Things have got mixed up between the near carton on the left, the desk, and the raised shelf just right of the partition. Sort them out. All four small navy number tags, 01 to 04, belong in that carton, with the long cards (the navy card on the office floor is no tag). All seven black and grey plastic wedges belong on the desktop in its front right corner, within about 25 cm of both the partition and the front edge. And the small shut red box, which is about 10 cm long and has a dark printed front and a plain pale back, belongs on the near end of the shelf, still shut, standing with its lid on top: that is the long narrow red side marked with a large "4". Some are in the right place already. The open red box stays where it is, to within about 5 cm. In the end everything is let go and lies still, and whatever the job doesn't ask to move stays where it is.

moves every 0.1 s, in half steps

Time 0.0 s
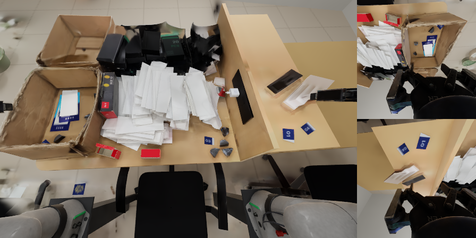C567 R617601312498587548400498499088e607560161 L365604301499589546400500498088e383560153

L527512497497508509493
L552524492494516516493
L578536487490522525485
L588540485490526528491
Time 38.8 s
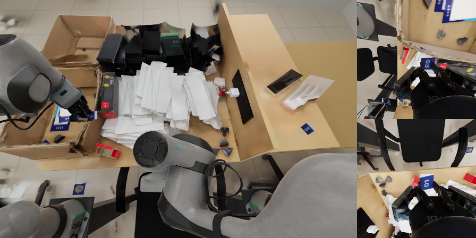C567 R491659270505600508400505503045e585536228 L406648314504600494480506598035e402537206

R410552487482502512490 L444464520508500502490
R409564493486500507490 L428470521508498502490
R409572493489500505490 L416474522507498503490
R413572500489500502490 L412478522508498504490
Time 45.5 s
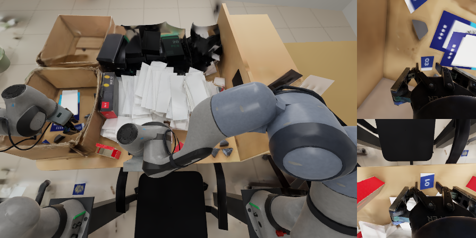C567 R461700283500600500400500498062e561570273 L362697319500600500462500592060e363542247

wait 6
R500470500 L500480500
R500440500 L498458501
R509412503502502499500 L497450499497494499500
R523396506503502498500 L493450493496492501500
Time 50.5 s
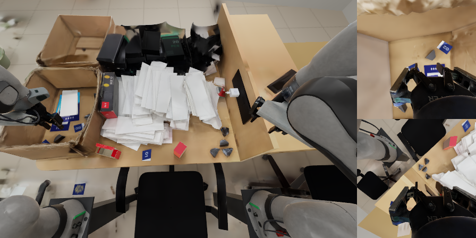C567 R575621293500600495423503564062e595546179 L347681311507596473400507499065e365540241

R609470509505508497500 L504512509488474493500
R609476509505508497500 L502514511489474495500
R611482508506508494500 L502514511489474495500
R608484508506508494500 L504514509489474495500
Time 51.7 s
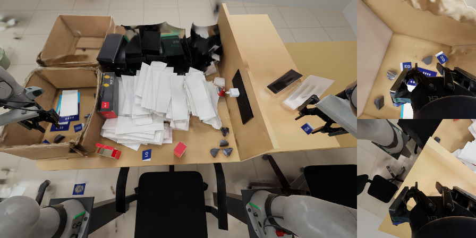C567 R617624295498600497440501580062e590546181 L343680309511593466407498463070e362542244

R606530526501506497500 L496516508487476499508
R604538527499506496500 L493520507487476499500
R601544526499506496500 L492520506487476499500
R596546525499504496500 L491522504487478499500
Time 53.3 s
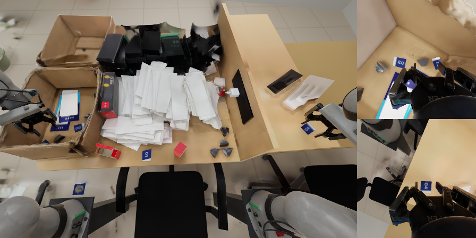C567 R637642297497600497449501586062e594539195 L339682307516590461420489442074e358544247

R532506515501494494500 L498518508492498496500
R530502513501494494500 L500518507494498494500
R528500513501494494500 L500518507495498496500
R528498513501492494500 L500518507495498496500
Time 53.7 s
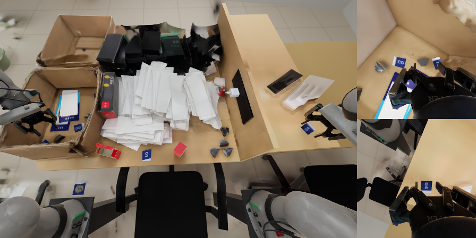C567 R638643298497600497450501586062e594538195 L339683307517590460420489441074e357545248

R528498513501492494500 L502514506
R522498512499494496500 L501506504
R514498510
R507498510 L500496500
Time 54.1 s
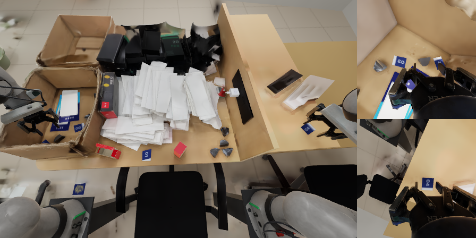C567 R641643298499600497448502585062e595538197 L339685308519589458420489441074e355547251

R503496508 L501494497
R499498506 L501494497
R497498502 L502494496
R494498499 L502494496
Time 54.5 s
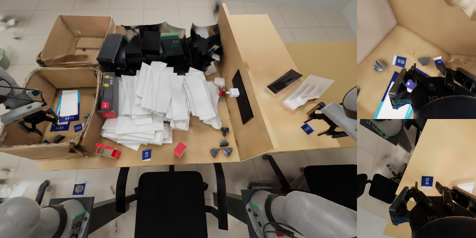C567 R642643299500600497447502585062e595537198 L339685309519589458420489441074e355547251

R496498498 L502494496
R496498498 L502494496
R498498497 L502494496
R498498497 L502494496
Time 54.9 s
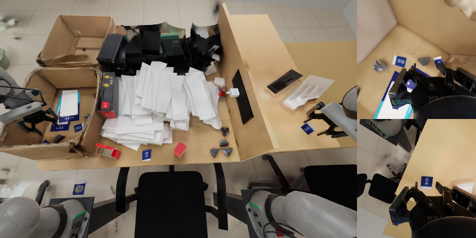C567 R641643300500600497447502585062e596537198 L339685309518589458420489441074e355547251

R498498497 L502496496
R498498497 L504500495
R498498497 L504502495
R498498497 L504502495
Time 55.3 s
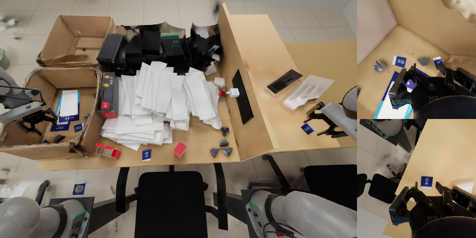C567 R641643300499600497447502585062e596537198 L339684308518589458420488441074e356546250

R498498497 L503502498
R498498497
R498498497
R498498497
hold
L503522498
L509542492
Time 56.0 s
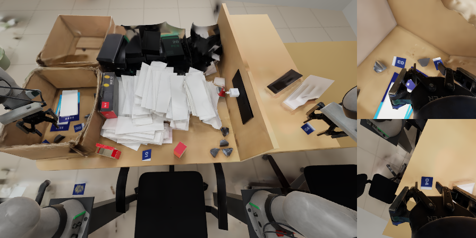C567 R641643299499600497447503585062e596537198 L339685307518589458420488441074e356546250

L512560485
L511570481
L508568483
L503564486
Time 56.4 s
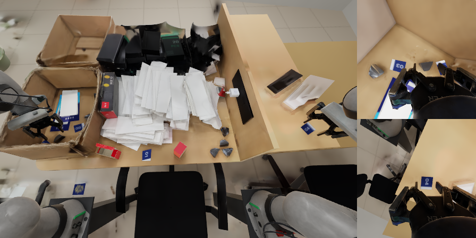C567 R641643299499600497447502585062e596537198 L342691304519589459420489441074e355547251

L496548493
L492534498
L488524503499502503460
L486518504499502503460
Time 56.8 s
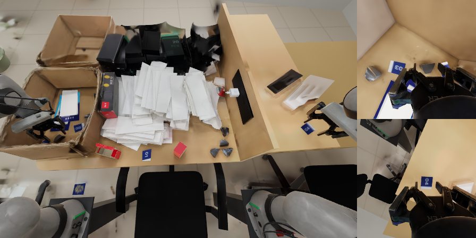C567 R641643299499600497447502585062e595538197 L343694303520589459421490440065e354548252

L488518503499502503460
L488518503499504503460
L491516504498502501460
L495514503498502501469
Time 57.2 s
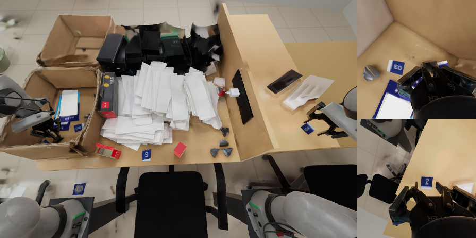C567 R641643299499600497447502585062e595538197 L342695303518589459420489441010e354548253

L497512502498500501483
L497510502
L497510502
L497510502
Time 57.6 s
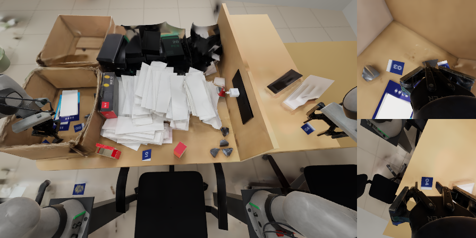C567 R641643299499600497447502585062e595538197 L342695303518589459420488441000e354548253

L497508502
L497508502
L497508502
L497508502
L498508501
L492472517
L486436533
L480400549
L478372558
L481354558
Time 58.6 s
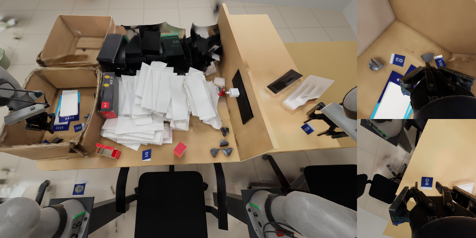C567 R641643299499600497447502585062e595538197 L337686310516589458421486441000e355548252

L487348557
L501384538500502493500
L514422522502502492500
L523456506502500489500
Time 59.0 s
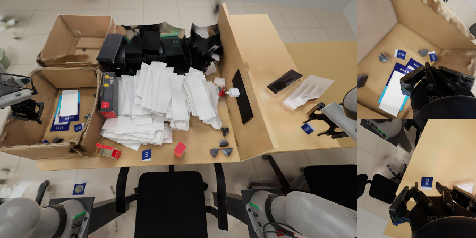C567 R641643299499600497447502585062e595538197 L333673316513590458421484441000e357546250

L526472500501500487500
L525474498501500487500
L525474498501500487500
L519476500502502492500
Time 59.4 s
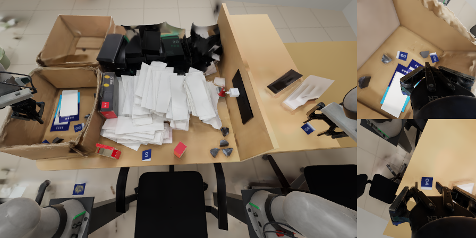C567 R641643299499600497447502585062e595538197 L335672316517589457420487441000e357546250

L510478501501502494500
L504484499
L499490498
hold
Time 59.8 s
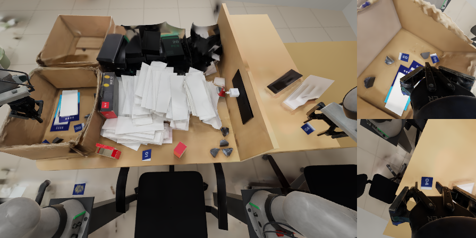C567 R641643299499600497447502585062e595538197 L336669316518589458420488442000e358545249

L497504499
L499506498
L502506499
L503506501
L503506501
L502506499
L502506499
L500506500
L500506500
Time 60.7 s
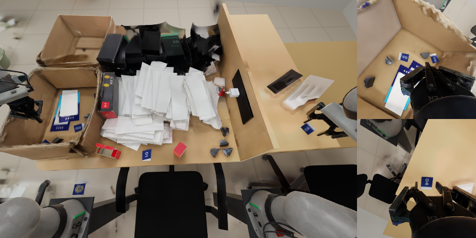C567 R641643299499600497447502585062e595538197 L336669316518589458420489442000e358545249

L500504500
hold
hold
hold
hold
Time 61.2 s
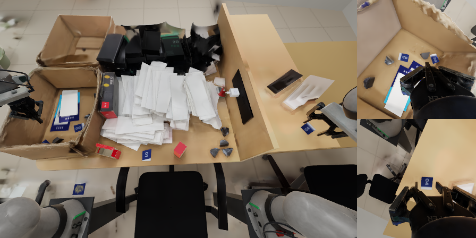C567 R641643299499600497447502585062e595538197 L336670316518589458420489442000e358545249

L502514492500502500535
L502528482500506500535
L506548470501512497540
L505560461501516497540
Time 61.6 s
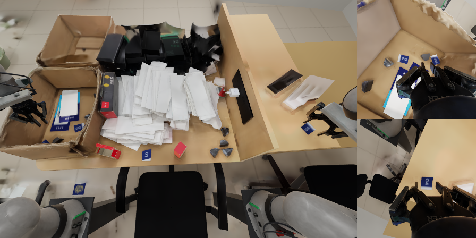C567 R641643299499600497447502585062e595538197 L338673313519588457418490443031e358545249

L502550467500514500540
L498546468500516500533
L491540472501516502521
L488536474501516504509
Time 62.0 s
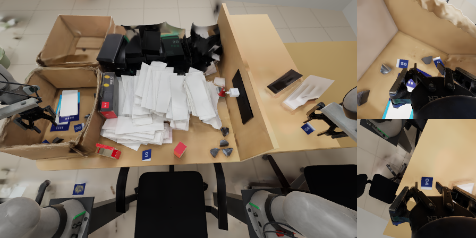C567 R641643299499600497447502585062e595538197 L340680309519587455416492447070e357546250

L486532476501516504500
L485530477501514504500
L485526481501514504500
L483524482501512504500
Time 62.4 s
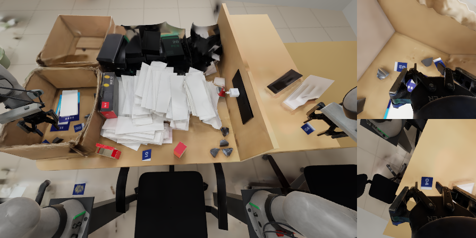C567 R641643299499600497447502585062e595538197 L341683306518587454414492450070e357546251

L484516487501512504500
L482516488501510504500
L482518488501512504500
L483520485501512504500
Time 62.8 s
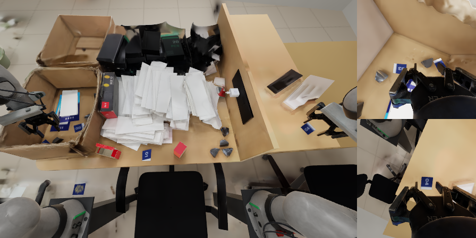C567 R641643299499600497447502585062e595538197 L341685305518587454413492452070e356547251

L482518488501510504500
L485514491501510504500
L481510493502508506500
L481506496503508505500
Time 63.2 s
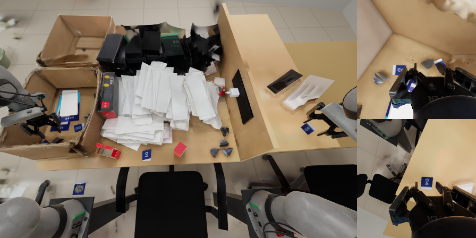C567 R641643299499600497447502585062e595538197 L342687304518587453412492453070e356547251

L481506496503508505500
L482504495502508506500
L484502494501506504500
L489500495
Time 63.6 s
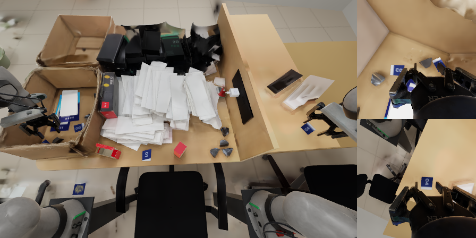C567 R641643299499600497447502585062e595538197 L340687304515587453411491455070e356547251

L493500497
hold
hold
hold
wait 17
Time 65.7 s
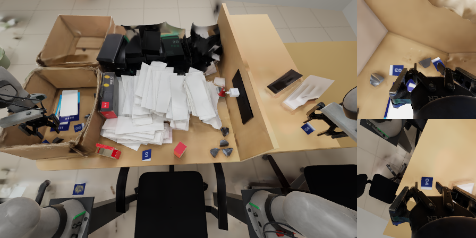C567 R641643299499600497447502585062e595538197 L339687303514587454411491456070e356547251

hold
L501504497
L502510496
L501516494
L501520494
L501520494
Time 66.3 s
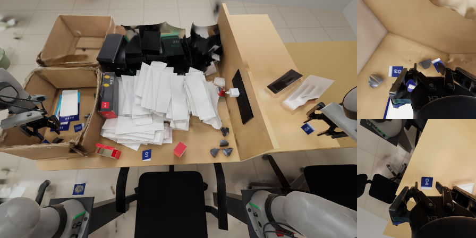C567 R641643299499600497447502585062e595538197 L339689302514587453411491456070e356547251

L501522494
L501522494
L501524494
L501526497
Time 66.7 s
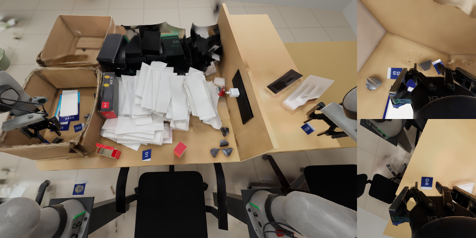C567 R641643299499600497447502585062e595538197 L340690301514587454411491456070e356547251

L501526497
L501528497
L502530496
L502532496
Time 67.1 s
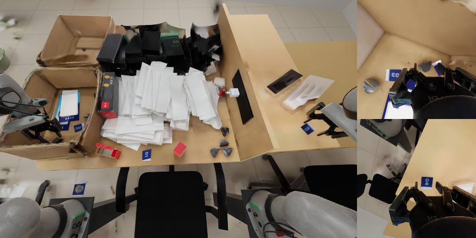C567 R641643299500600497447502585062e595538197 L340692299513588454411491456070e356547251

L502534496
L502534499
L501534502
L502534506
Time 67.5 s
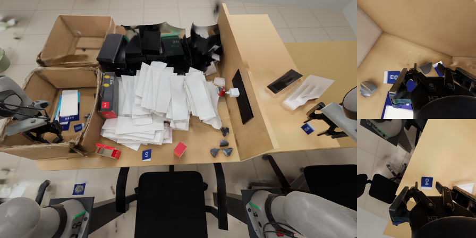C567 R641643299500600497447502585062e595538197 L340694298513588454411491456070e355547251

L502532506
L503532508
L501532509
L500532507
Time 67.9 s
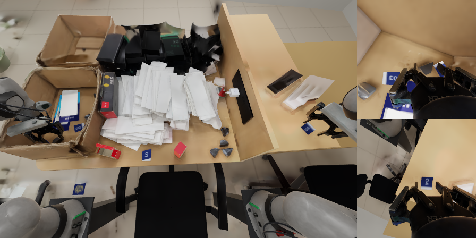C567 R641643299500600497447502585062e595538197 L340696298513588454410491457070e355548252

L500534507
L501534509
L501534509
L501534509
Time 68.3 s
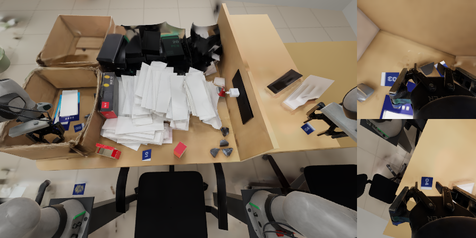C567 R641643299500600497447502585062e595538197 L340698297513588454410491457070e354549253

L499532510
L499532510
L501532512
L501532512
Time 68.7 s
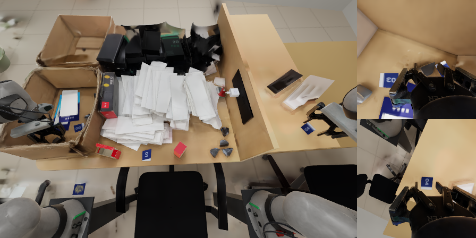C567 R641643299500600497447502585062e595538197 L340700297514588454410491457070e353550254

L501534512
L500500500500500500500
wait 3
L500496500
L500492500
L500492500
L502492499
L502494499
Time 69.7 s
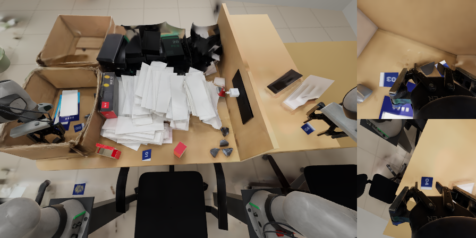C567 R641643299500600497447502585062e595538197 L340699297513588454410491457070e353549254

L503496498
L503496498
L503498498
L503496498
L503496498
L502496499
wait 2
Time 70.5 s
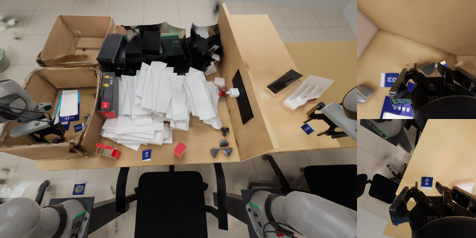C567 R641643299500600497447502585062e595538197 L340699297513588454410491458070e354549254

hold
hold
hold
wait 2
L501500502500494500494
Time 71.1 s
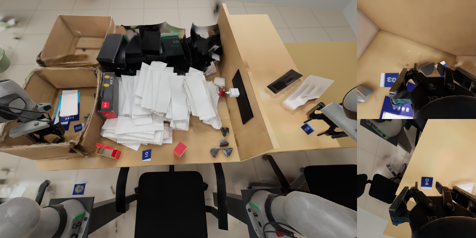C567 R641643299500600497447502585062e595538197 L340699297513588454410491457070e353549253

L499498503498486501494
L501498502498486501460
L502498503498488501460
L504498507500490500460
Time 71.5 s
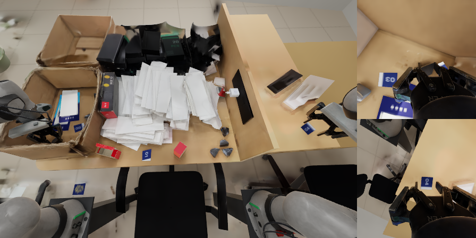C567 R641643299500600497447502585062e595538197 L339699296514588454411491456041e353549253

L506498508500490500460
L506498508500490500467
L506498508500492500478
L506498508500492500491
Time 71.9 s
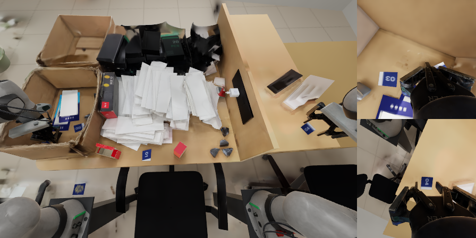C567 R641643299500600497447502585062e595538197 L340698297515588454412490454000e353549253

L504500507
L503500505
L501500504
hold
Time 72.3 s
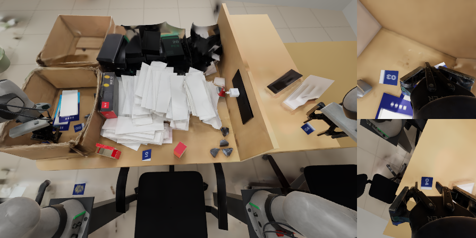C567 R641643299500600497447502585062e595538197 L340698297516588455413491452000e353549253

hold
hold
hold
L495468518
L488432537
